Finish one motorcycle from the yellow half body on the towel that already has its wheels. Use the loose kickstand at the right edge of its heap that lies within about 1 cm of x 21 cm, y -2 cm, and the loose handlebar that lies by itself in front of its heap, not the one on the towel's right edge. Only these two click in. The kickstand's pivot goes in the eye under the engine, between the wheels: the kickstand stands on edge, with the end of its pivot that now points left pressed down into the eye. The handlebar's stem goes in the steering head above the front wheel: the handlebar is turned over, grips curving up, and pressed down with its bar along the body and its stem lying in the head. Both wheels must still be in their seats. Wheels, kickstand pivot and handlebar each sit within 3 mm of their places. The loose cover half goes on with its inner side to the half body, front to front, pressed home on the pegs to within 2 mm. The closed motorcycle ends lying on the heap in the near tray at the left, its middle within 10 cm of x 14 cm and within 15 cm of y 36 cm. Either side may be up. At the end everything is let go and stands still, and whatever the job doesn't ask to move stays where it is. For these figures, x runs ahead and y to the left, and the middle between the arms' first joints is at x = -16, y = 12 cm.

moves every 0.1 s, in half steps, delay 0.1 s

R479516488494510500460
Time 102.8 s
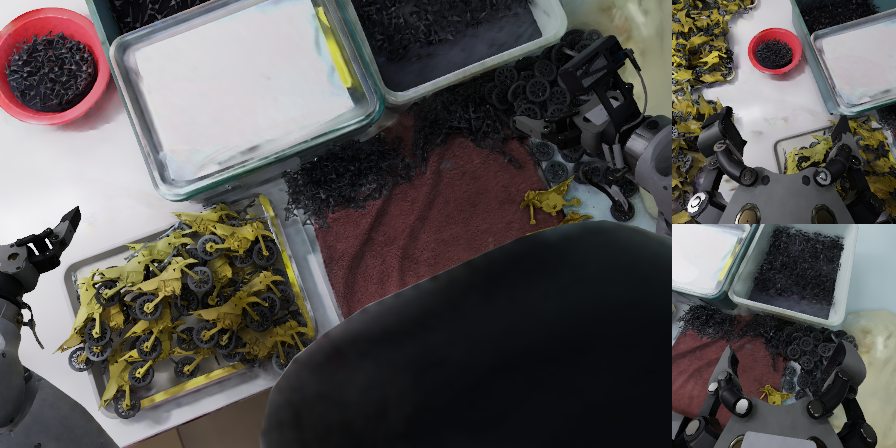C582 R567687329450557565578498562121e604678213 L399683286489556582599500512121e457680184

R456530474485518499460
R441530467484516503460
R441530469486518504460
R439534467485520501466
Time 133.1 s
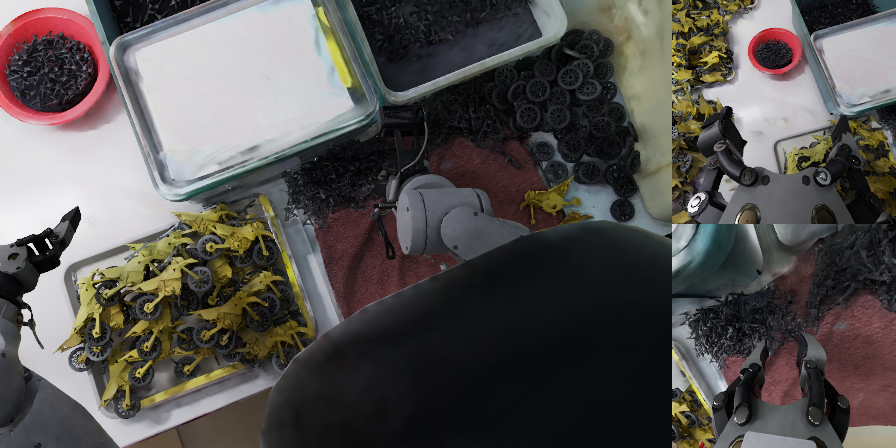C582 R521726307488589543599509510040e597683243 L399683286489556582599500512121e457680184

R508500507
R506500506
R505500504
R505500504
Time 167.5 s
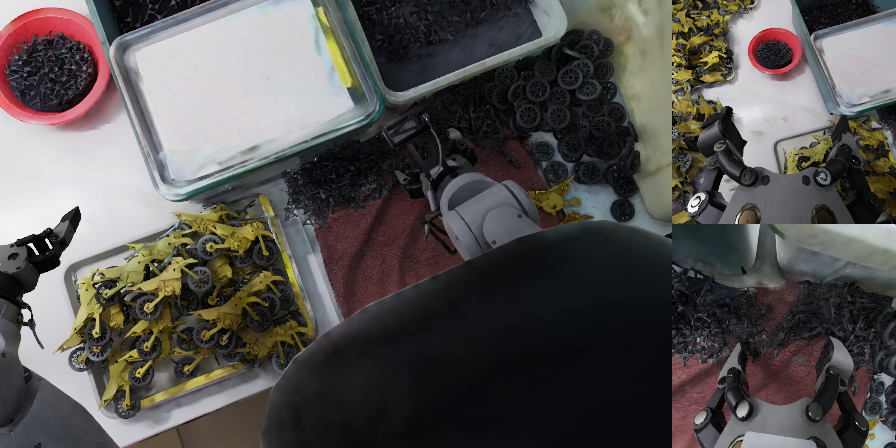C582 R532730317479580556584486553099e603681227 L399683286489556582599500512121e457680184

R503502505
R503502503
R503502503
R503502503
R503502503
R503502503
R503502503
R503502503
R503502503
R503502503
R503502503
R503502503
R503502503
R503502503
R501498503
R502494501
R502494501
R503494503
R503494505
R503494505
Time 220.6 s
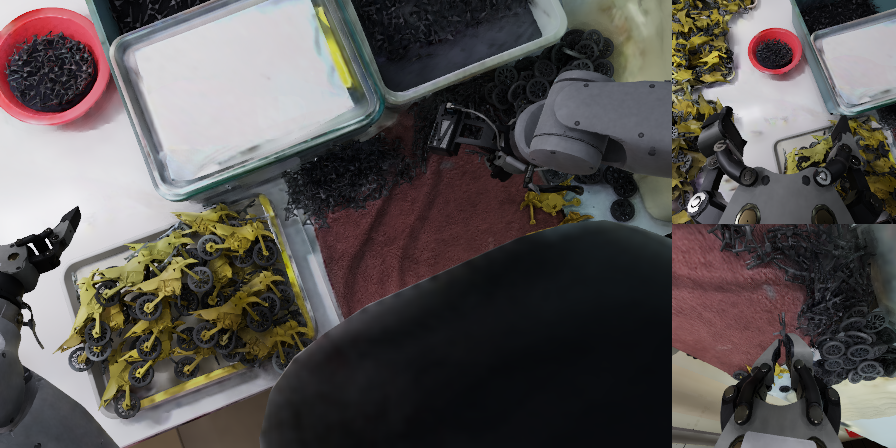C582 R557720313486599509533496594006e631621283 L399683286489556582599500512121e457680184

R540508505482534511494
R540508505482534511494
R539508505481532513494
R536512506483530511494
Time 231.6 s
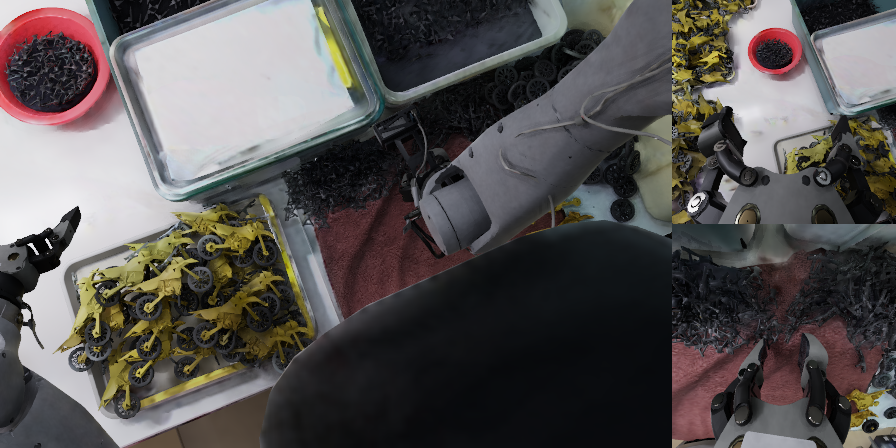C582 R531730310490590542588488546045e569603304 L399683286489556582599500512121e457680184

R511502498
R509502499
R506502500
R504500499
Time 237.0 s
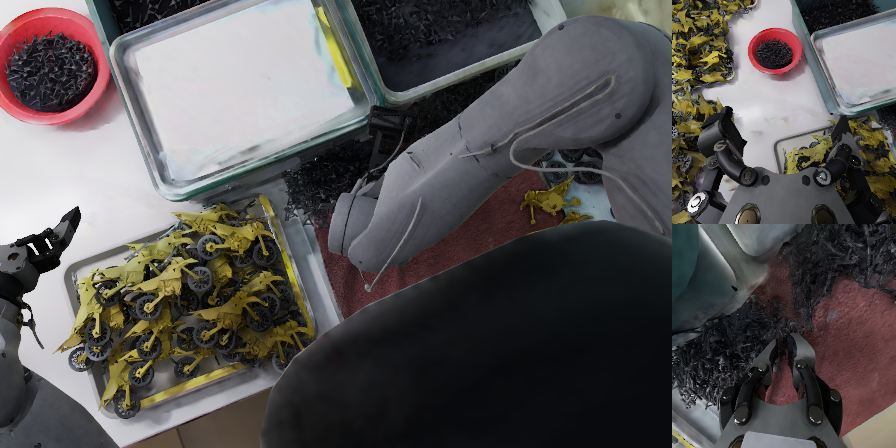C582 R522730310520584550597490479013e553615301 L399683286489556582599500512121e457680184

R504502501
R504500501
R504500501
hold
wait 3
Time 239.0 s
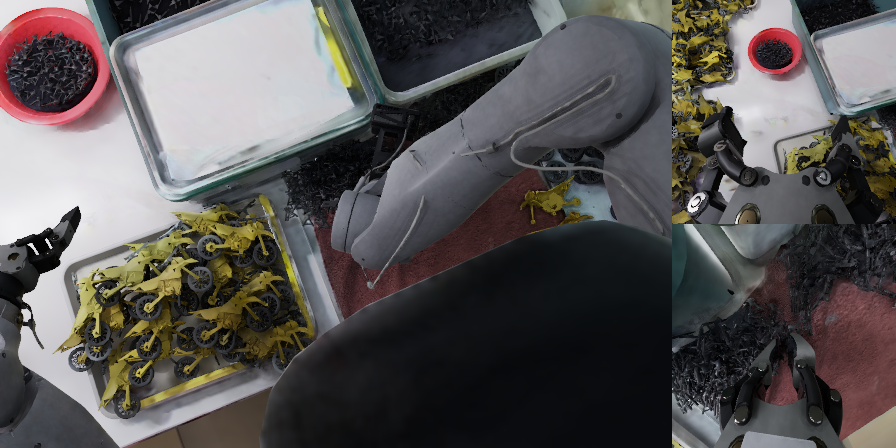C582 R523730310520584550597489479013e554615301 L399683286489556582599500512121e457680184

R500504500
R500504500
R500504500
R500504500
R500504500
R500504500
R500504500
R500504500
R500504500
R500504500
R500504500
R500504500
R500504500
R500502500
R500500500
R500498500
R500496500
R498496499496500505500
R497498497493500508500
R499498497490502509500
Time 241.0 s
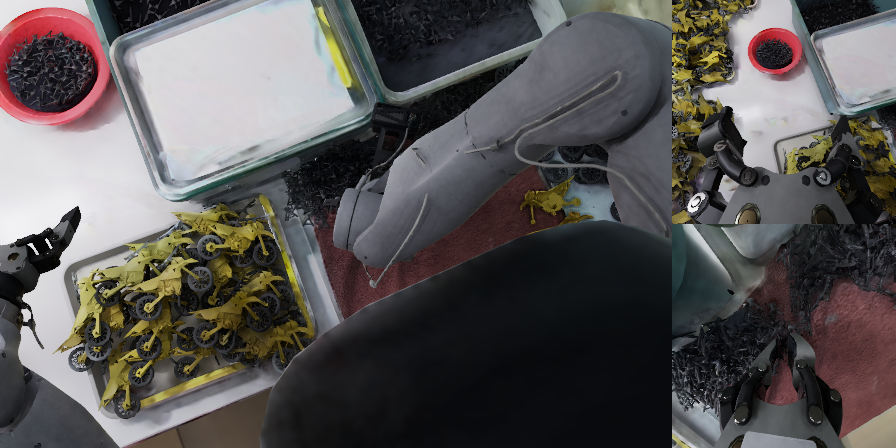C582 R523730310518585549597491479013e555614302 L399683286489556582599500512121e457680184

R499500497490502509500
R498498499492504510500
R497498497492504510500
R497498497490502509500
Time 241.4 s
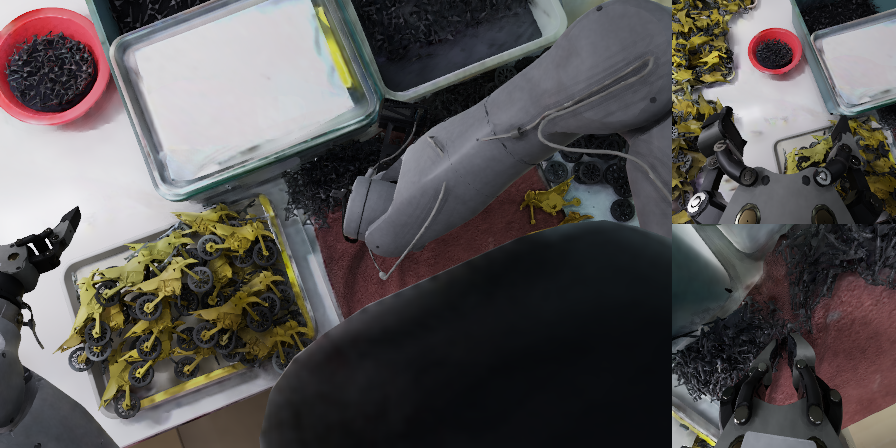C582 R523730309513590542598496478013e561613303 L399683286489556582599500512121e457680184

R499500497490502509500
R500498500496502507500
hold
hold
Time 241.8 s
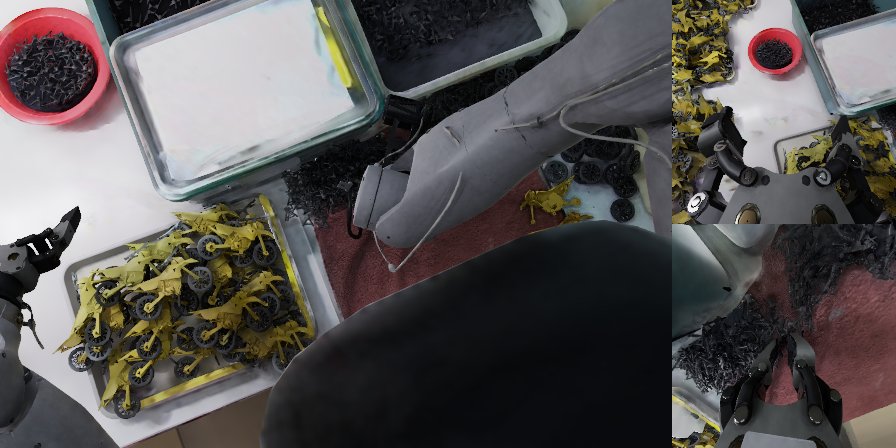C582 R523730309509592538597500477013e564612304 L399683286489556582599500512121e457680184

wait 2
R497502501
hold
R499504502
R499504502
R499504502
R499504504
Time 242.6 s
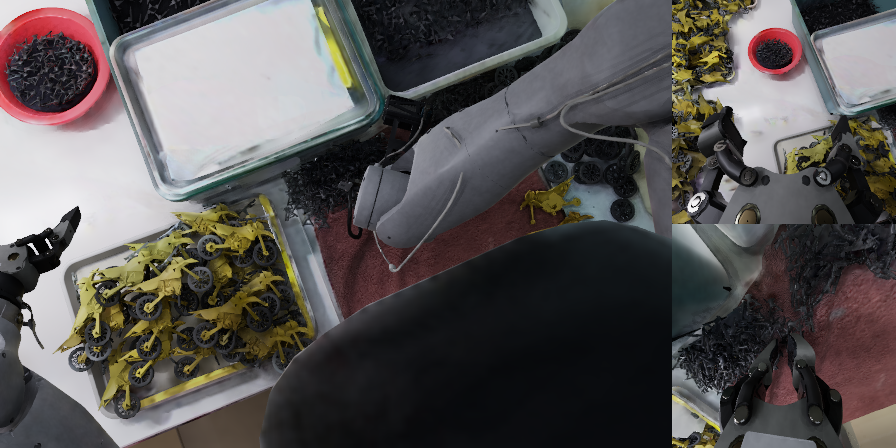C582 R522730309509592538597500478013e564612304 L399683286489556582599500512121e457680184

R499504504
R501506503
R502504501
R500504500
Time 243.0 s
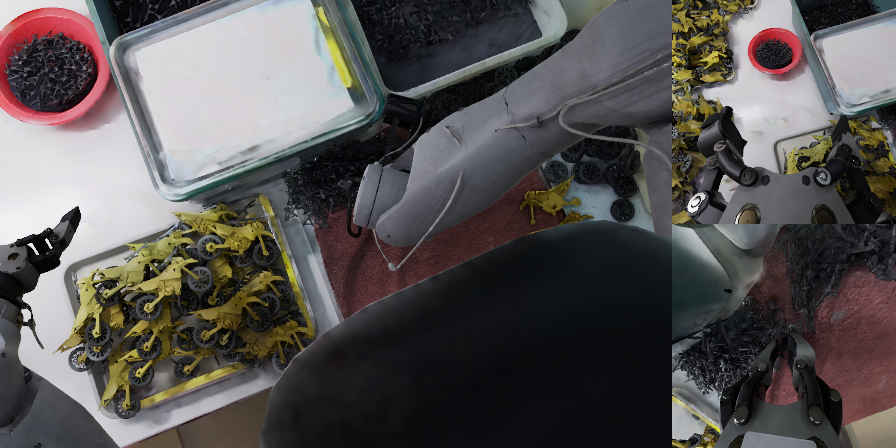C582 R522731310509592539597500477012e564612304 L399683286489556582599500512121e457680184

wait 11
R500502500
R498502499
R498502499498500499495
R498502499498500499495
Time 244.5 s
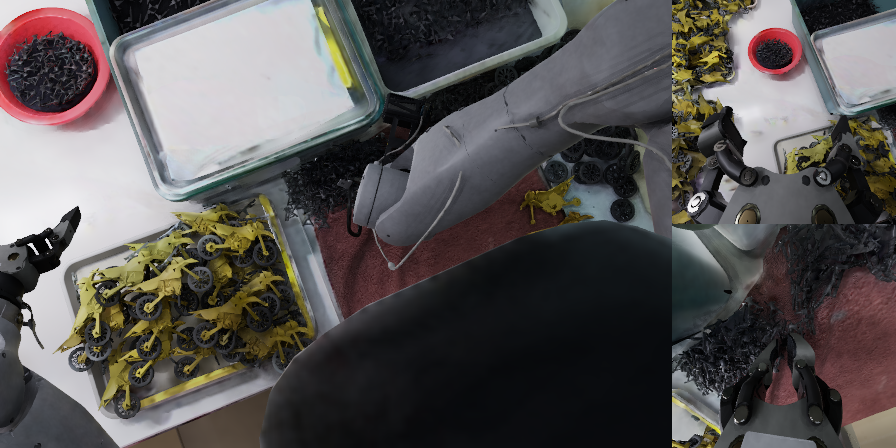C582 R522731310509592538597500477010e564612304 L399683286489556582599500512121e457680184

R497500501500500500495
R497500501500500500495
R497500501500500500495
R497500501500500500495
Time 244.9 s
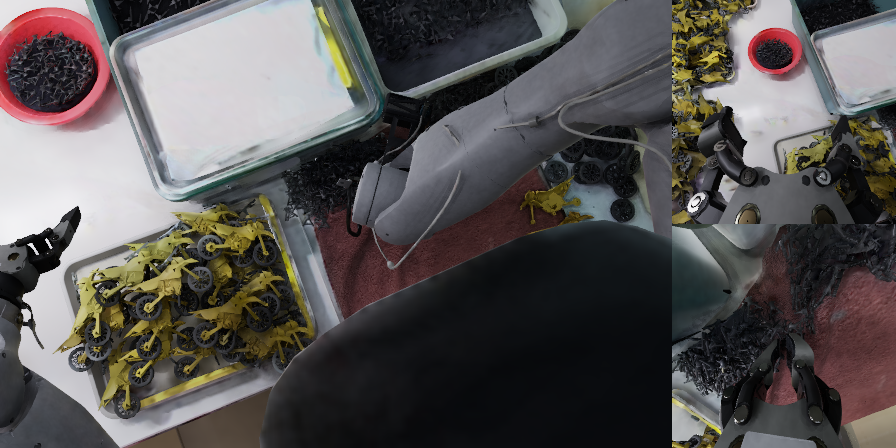C582 R522731310510592538597499477009e564612304 L399683286489556582599500512121e457680184

R497500501500500500505
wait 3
R498500499499502502500
R498500499497504503500
R497498497495506503500
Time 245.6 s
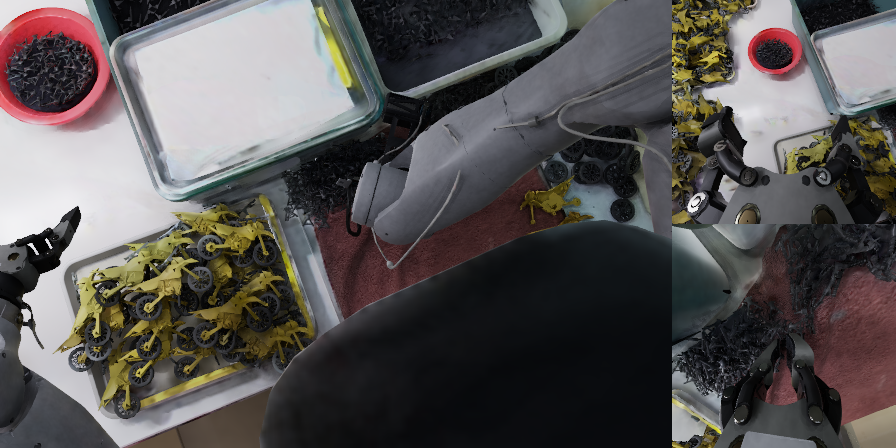C582 R522731310510592537597499476009e564612304 L399683286489556582599500512121e457680184

R497498497493506502500
hold
hold
hold
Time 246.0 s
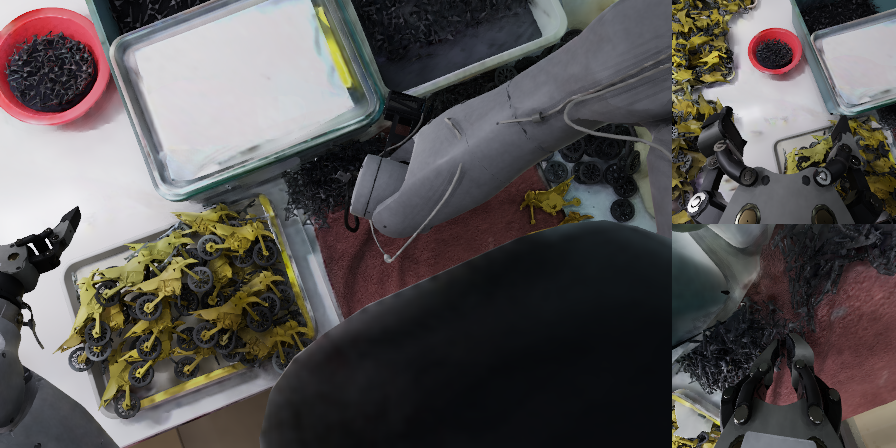C582 R522731310510593535597499474009e565612304 L399683286489556582599500512121e457680184

hold
R499498497495502503500
R499498497490502503500
R497498497490502505500
R496498499487502506500
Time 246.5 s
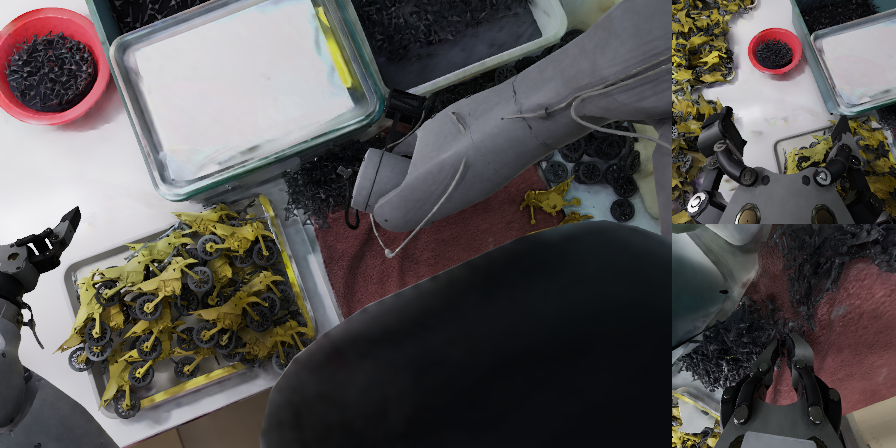C582 R522730309509595530596500473009e567611305 L399683286489556582599500512121e457680184

R496498499487502506500
R498498499490504505500
R498498499494502504500
hold
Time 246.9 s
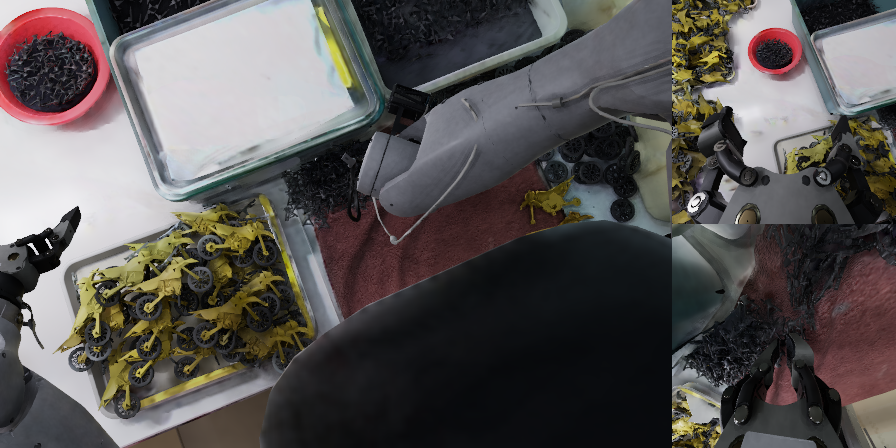C582 R522730309506597523596501471009e570610305 L399683286489556582599500512121e457680184

hold
hold
hold
R498498499497500503500
R499498497494502506500
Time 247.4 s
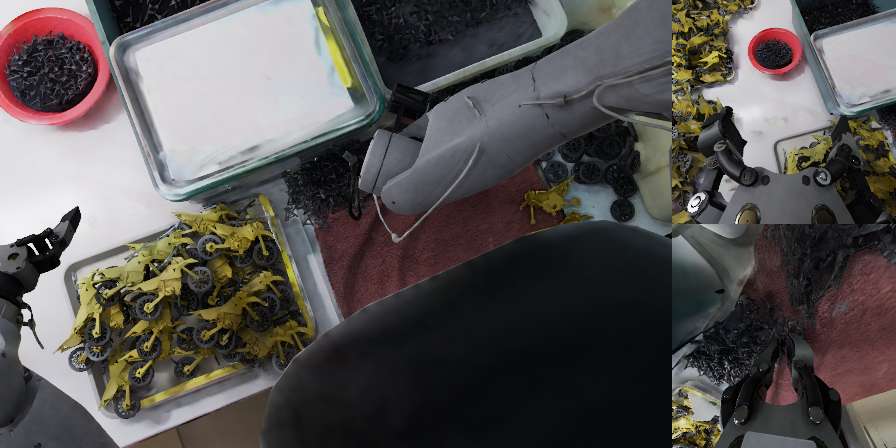C582 R522730309505597522596501471009e571610305 L399683286489556582599500512121e457680184

R499498497492502506500
R501498498492502506500
R500498500491502508500
R500498500489504507500
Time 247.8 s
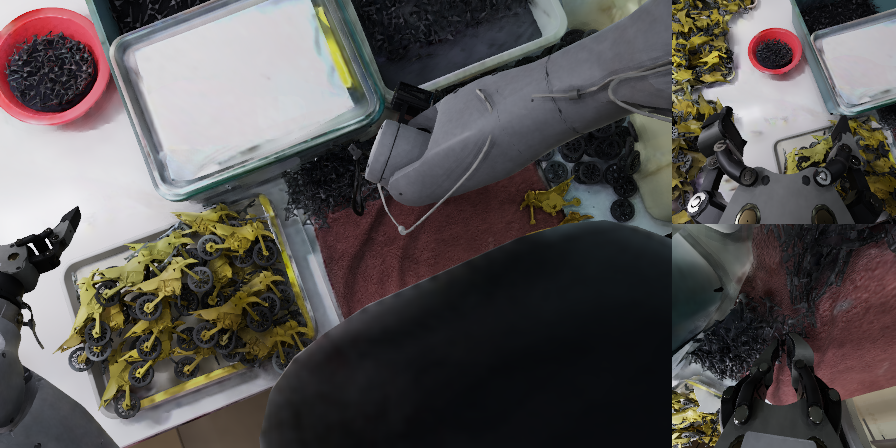C582 R522730308501599517595504470009e574610306 L399683286489556582599500512121e457680184

R500498500494502504500
hold
hold
hold
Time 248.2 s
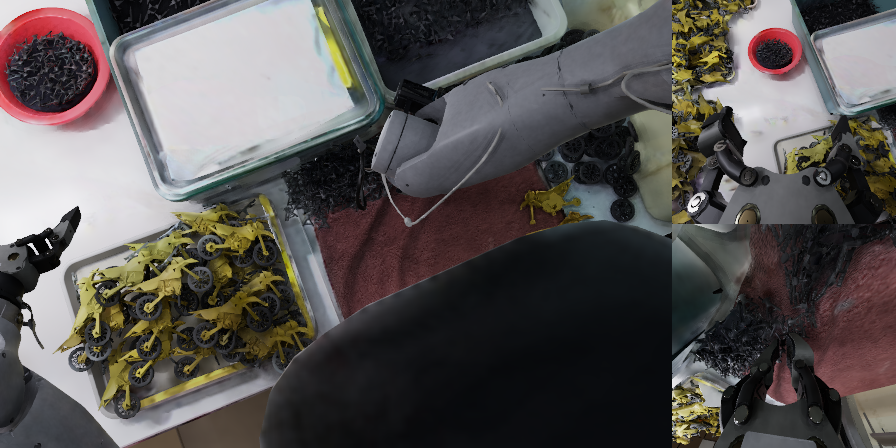C582 R522730308499599514595505469009e576610306 L399683286489556582599500512121e457680184

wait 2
R503498499498502499500
hold
R503496499498504499500
R504496499
R504496499
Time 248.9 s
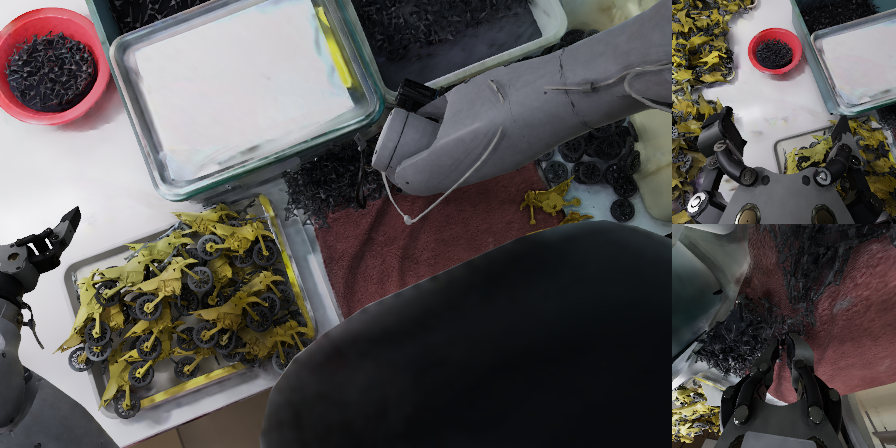C582 R522729308499599513594505467008e577609306 L399683286489556582599500512121e457680184

R503496499502500501500
R501496503504500501505
R501496503506500502500
R500500500500500500500
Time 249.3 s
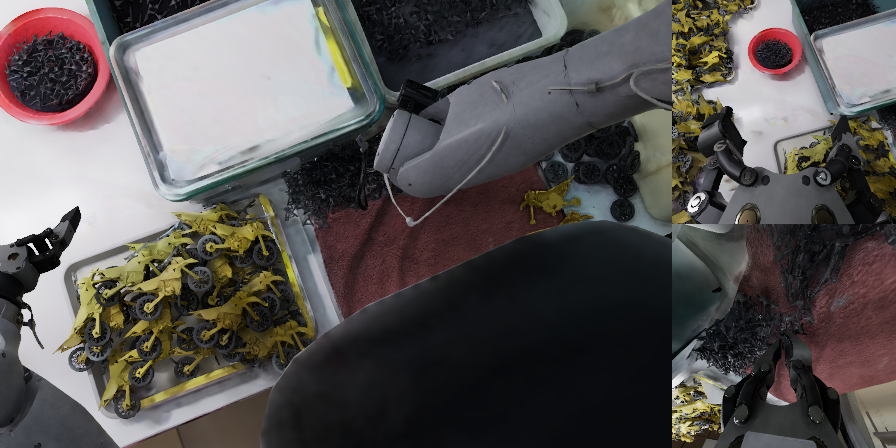C582 R522728308499599514594506468003e577609306 L399683286489556582599500512121e457680184

R500500500500500500505
hold
R499500502502500501505
hold
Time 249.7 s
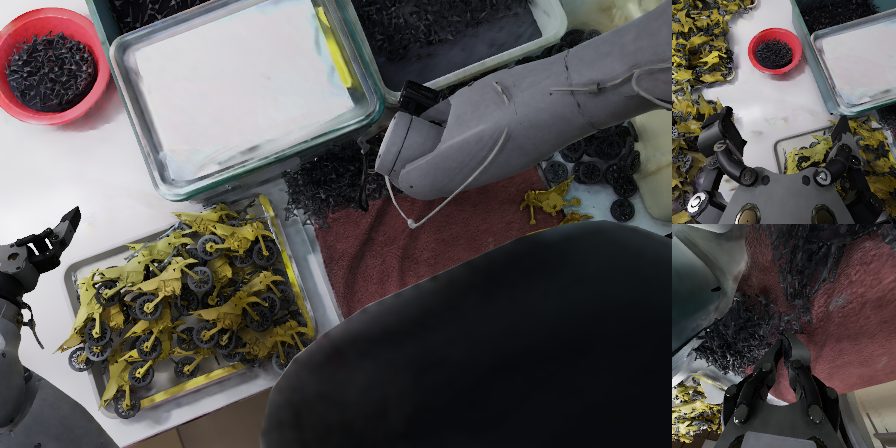C582 R523728307499599515594505468000e578609306 L399683286489556582599500512121e457680184

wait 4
R497498503500500500514
R497498503500500500512
R501498504502500501509
R506498502
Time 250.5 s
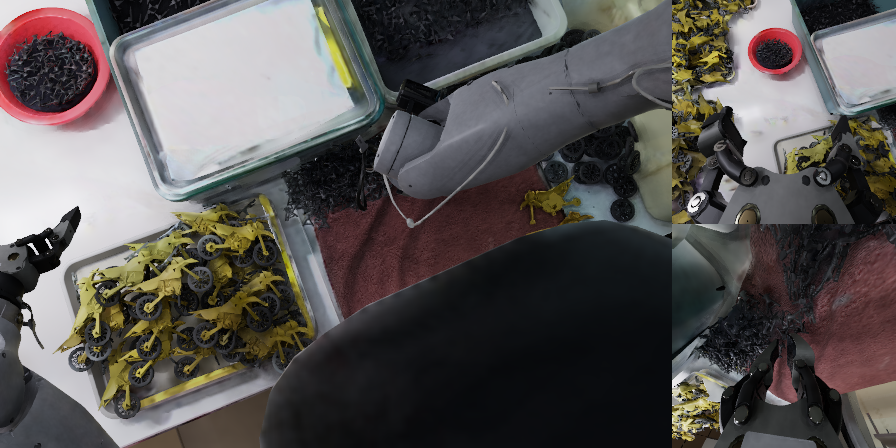C582 R521728308498599515594507468011e577608306 L399683286489556582599500512121e457680184

R504500501508496496500
R504502501514494496500
R501504496516490495500
R504504493515490494500
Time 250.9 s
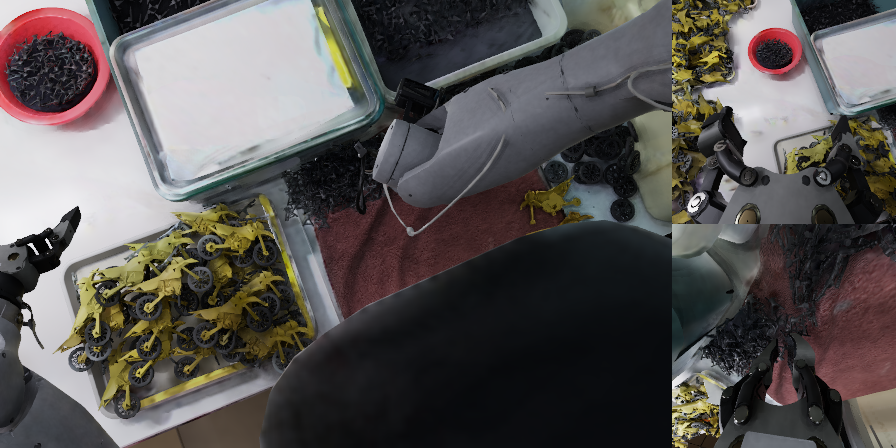C582 R521727309499597524595508472012e575608306 L399683286489556582599500512121e457680184

R502504494515490494500
R501506496516490495500
R502506494516488495500
R502506494516488495500
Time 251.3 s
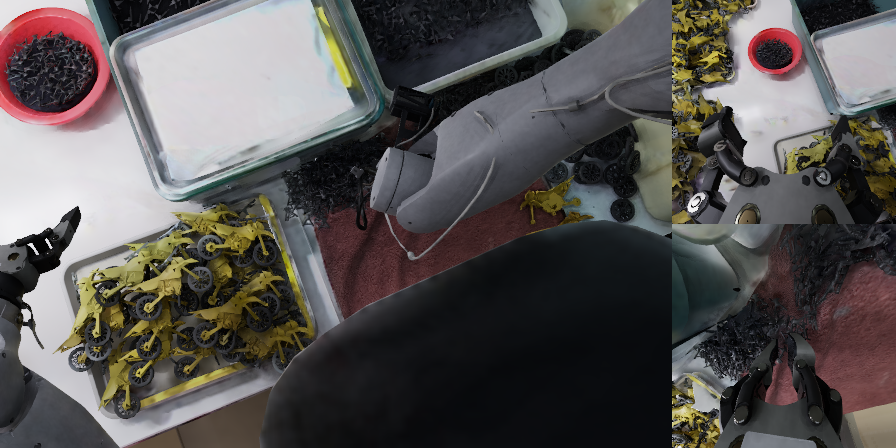C582 R521727309499593536597509479013e572609305 L399683286489556582599500512121e457680184

R502504494510494497500
R502504494
R503502497
R503502497
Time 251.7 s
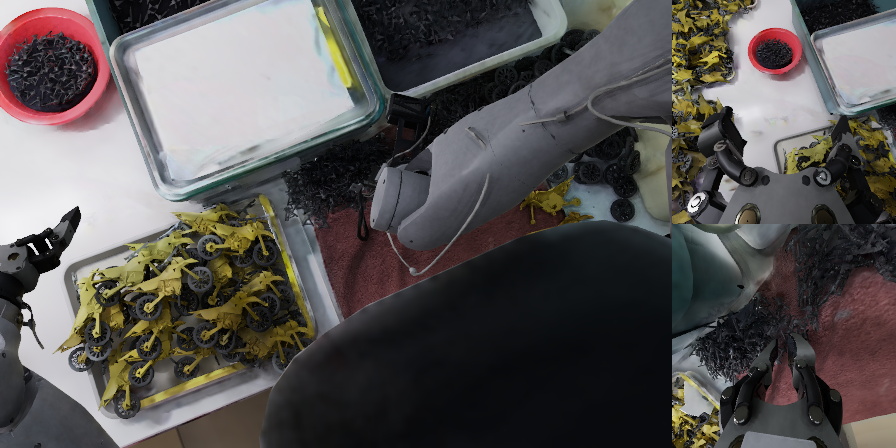C582 R521728309499592539598509482013e570610305 L399683286489556582599500512121e457680184

R503502499
R503502499
R503502499
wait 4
R504488499
R506474500
R520472509
R534478518
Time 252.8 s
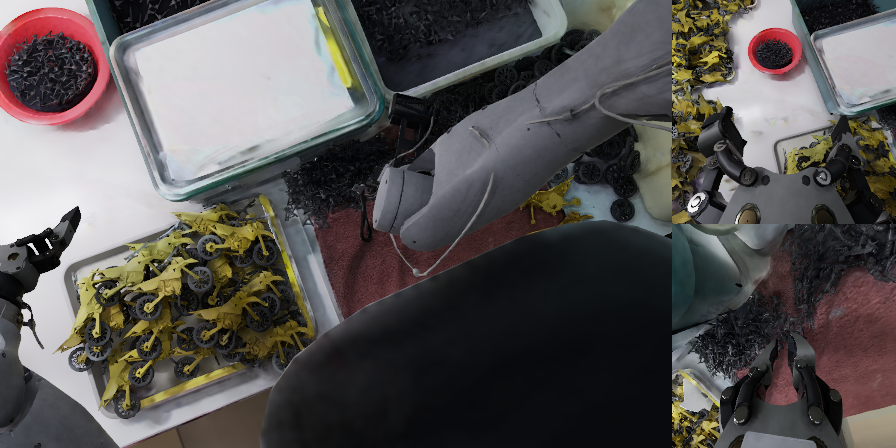C582 R523725309499592539598508482013e572608305 L399683286489556582599500512121e457680184

R548490521
R544494519
R537496517
R520496511
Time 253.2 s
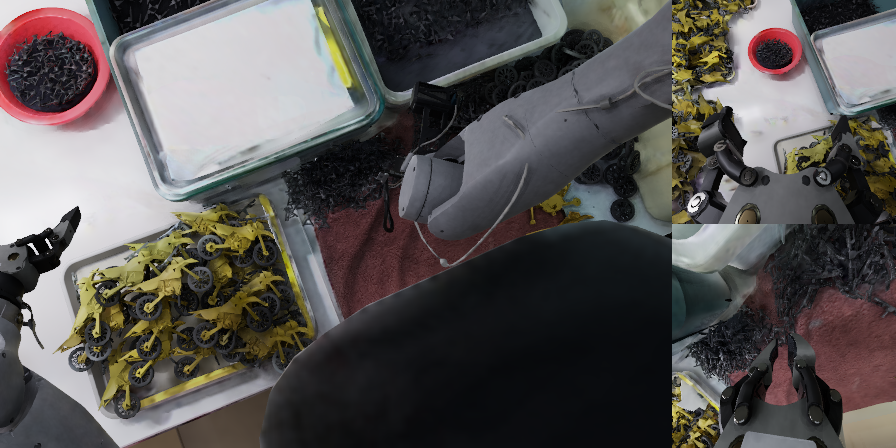C582 R530723312499592539598508482013e578605305 L399683286489556582599500512121e457680184

R518498508
R516498508
R518498508
R515498507
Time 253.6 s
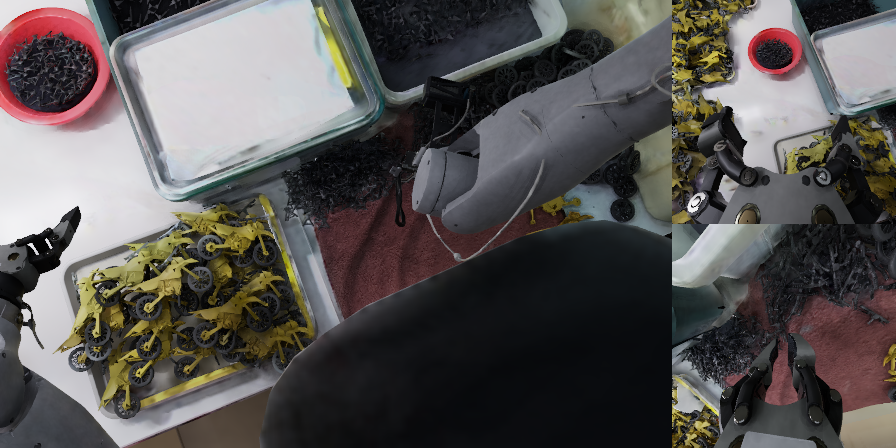C582 R534723314500592539598508482013e581604305 L399683286489556582599500512121e457680184

R513498506
R511498506
R511498506
R511498504
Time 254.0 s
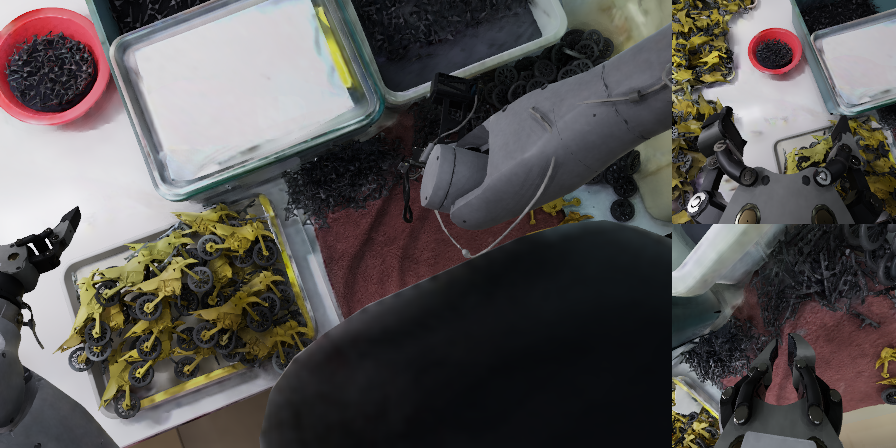C582 R536723315500592539598508482013e583603305 L399683286489556582599500512121e457680184

R508498503
hold
hold
hold
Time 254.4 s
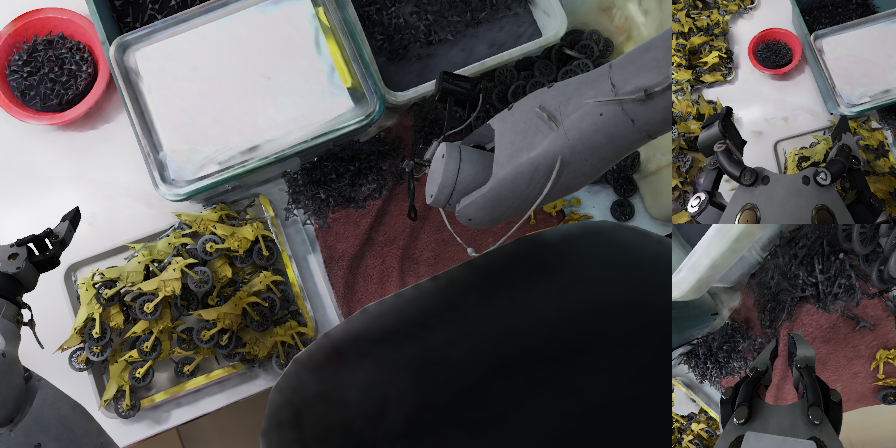C582 R537723315500592539598508482013e583603305 L399683286489556582599500512121e457680184

hold
R476500490
R451500477
R436500472
R443502476501498503500
R457502483
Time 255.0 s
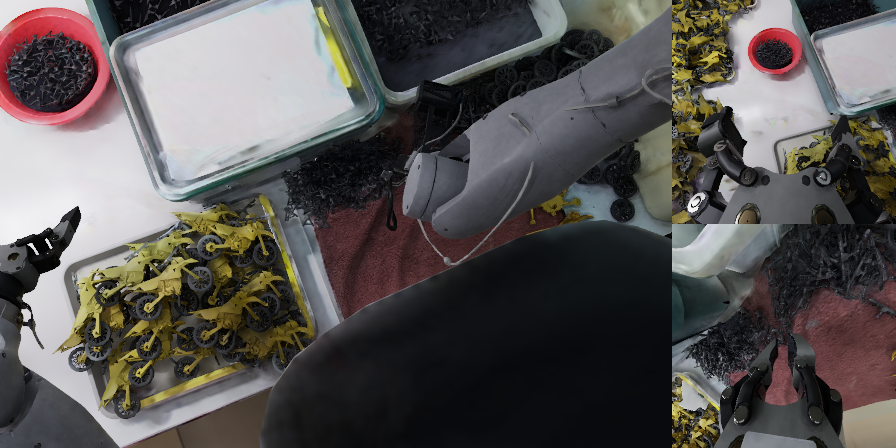C582 R529723311500592539598508481013e578605305 L399683286489556582599500512121e457680184

R467506487
R472508490
R473510491
R483506494
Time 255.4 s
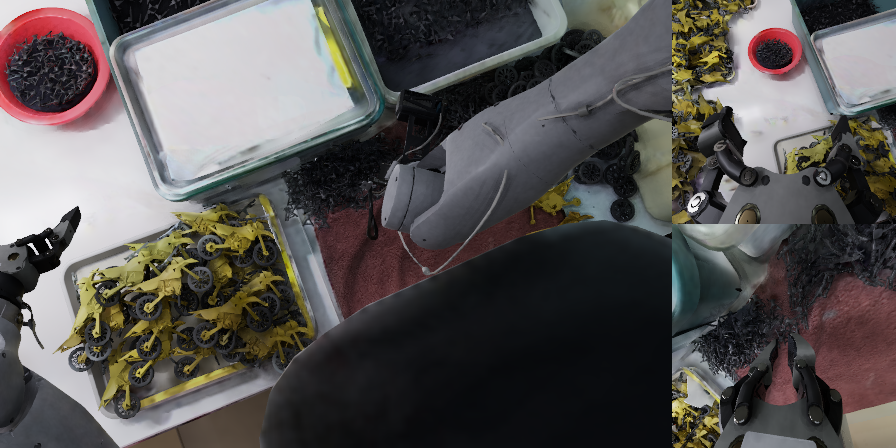C582 R523724309499592540598509482013e573607305 L399683286489556582599500512121e457680184

R492508499
R497512503
R499514504
R499510502
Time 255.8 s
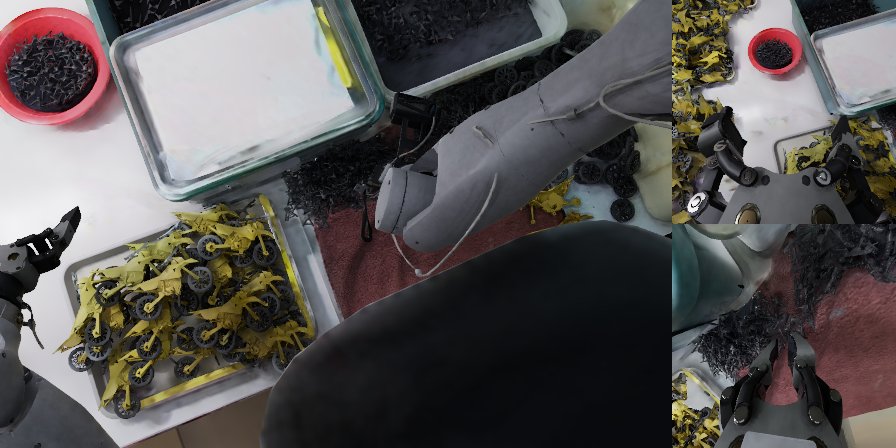C582 R522726308499592540598509482013e571609305 L399683286489556582599500512121e457680184

R499508502
R497508501
R499510502
R499510502
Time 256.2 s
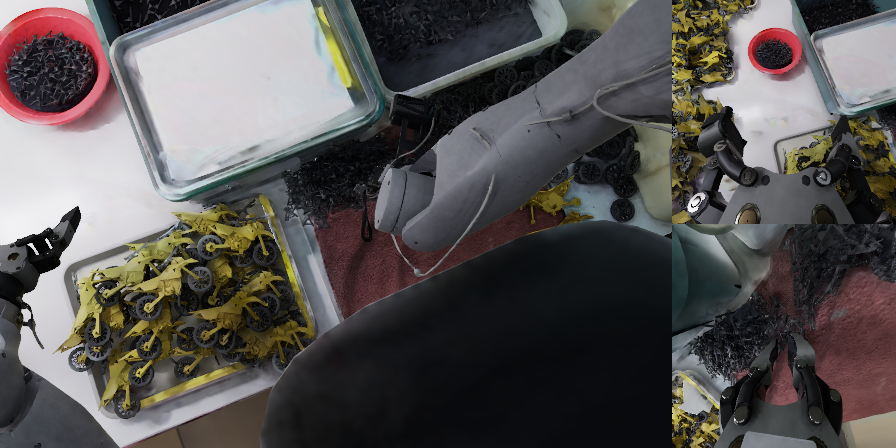C582 R522727309499592540598509482013e570610305 L399683286489556582599500512121e457680184

R499508502
R498504499
hold
hold
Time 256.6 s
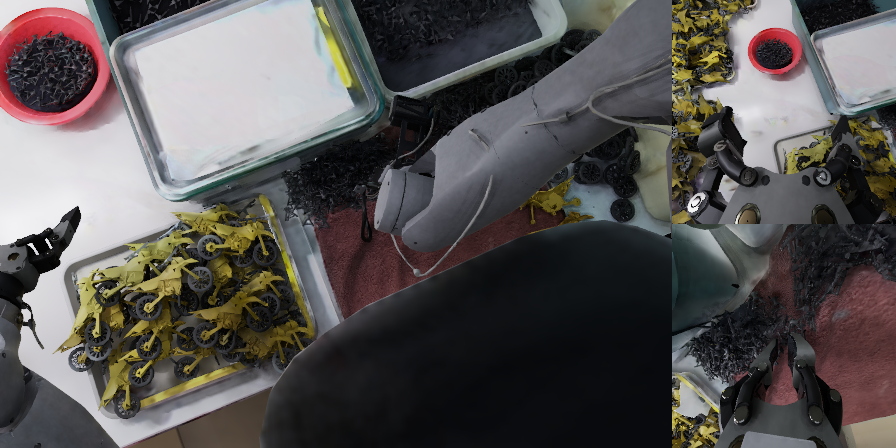C582 R522729309499592540598509482013e570611305 L399683286489556582599500512121e457680184

hold
R499502502
R499504502
R499504502
R500506500
R499506502
R500506500
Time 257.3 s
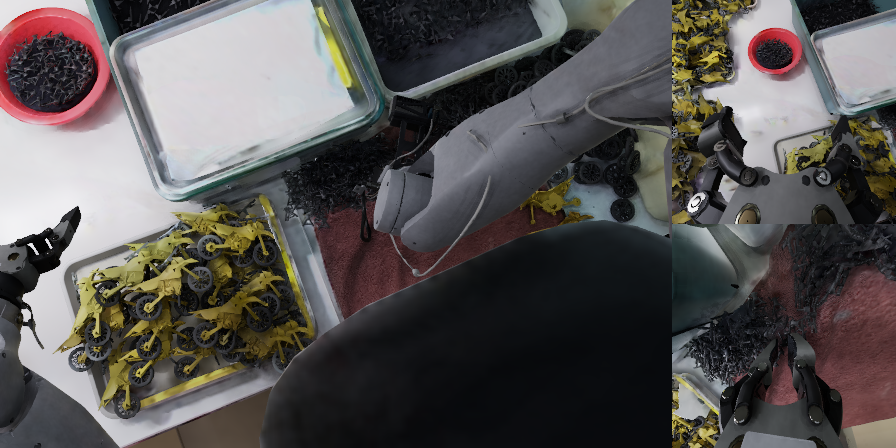C582 R522730309499592540598509482013e570611305 L399683286489556582599500512121e457680184

hold
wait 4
R499502502
hold
R502502501
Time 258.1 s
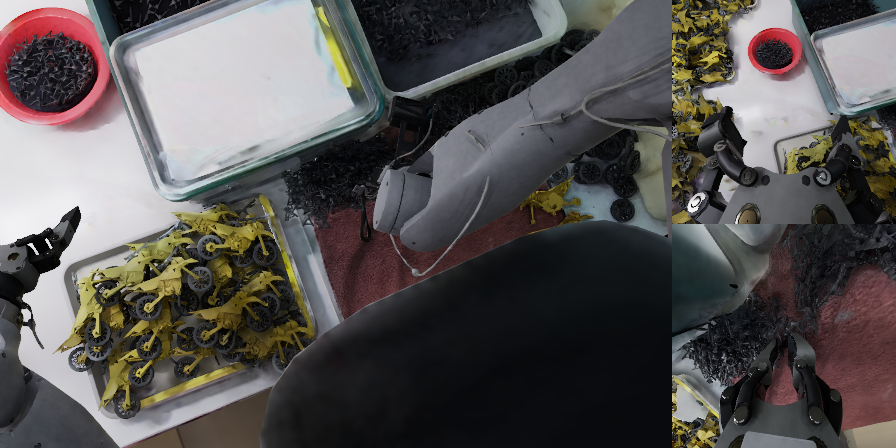C582 R522730309499592540598509482013e569612305 L399683286489556582599500512121e457680184

R500504500
hold
hold
hold
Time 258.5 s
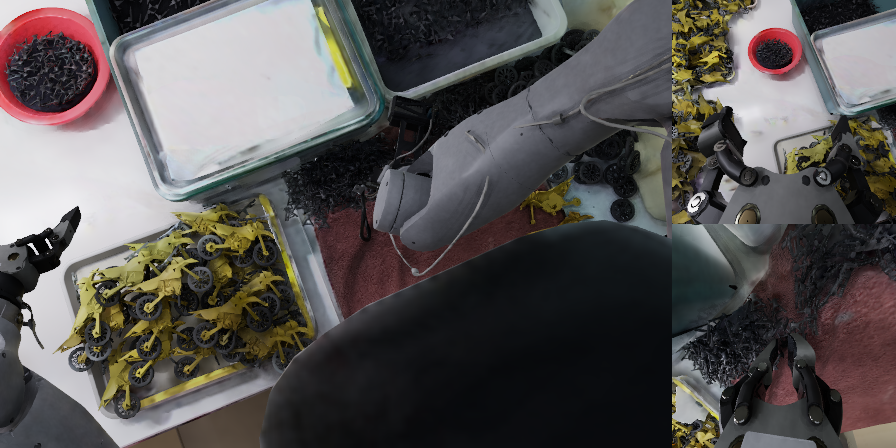C582 R522731309499592540598509482013e569612305 L399683286489556582599500512121e457680184

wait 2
R498502499499500502495
R494502498500500500495
R496502499500500500494
R494502498499500502495
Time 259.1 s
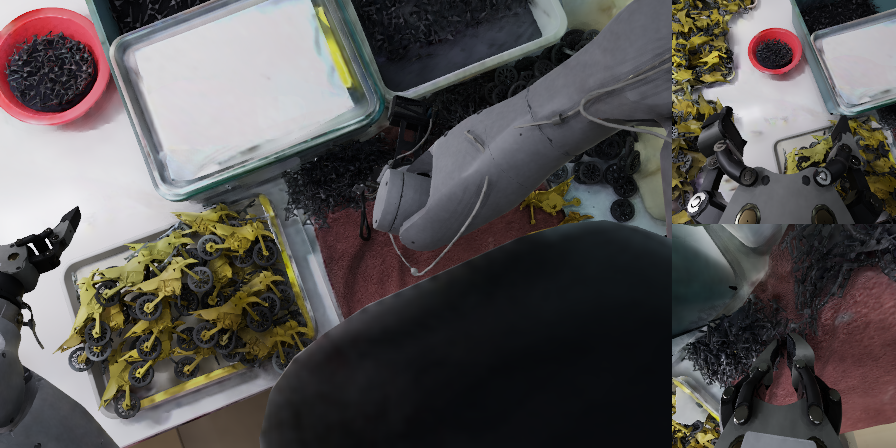C582 R522731310499592540598509482010e569612305 L399683286489556582599500512121e457680184

R494498498499500502495
R497498497499500502495
R497498497499500502505
R496498499
R496498499
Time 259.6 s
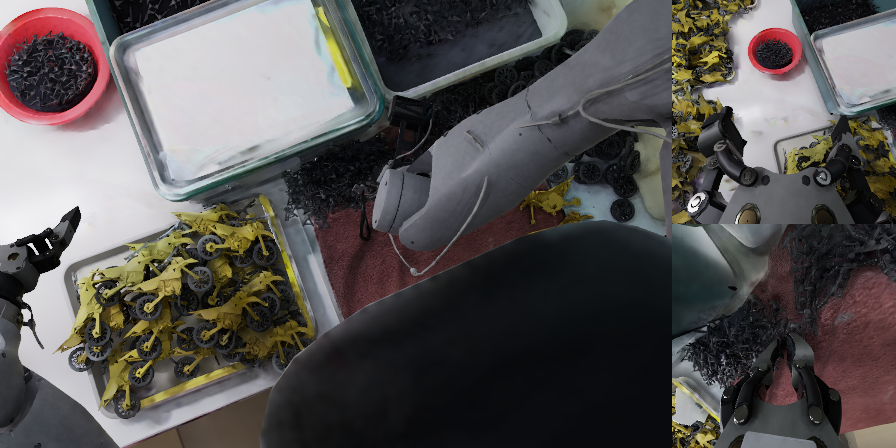C582 R522731310499592540598509481009e569612305 L399683286489556582599500512121e457680184

R496498499
R496498499
R496498499
R496498499
R496498499
R496498499
R497498497
R499498497497500501500
R499496497
R501496498496500501500
R501496498
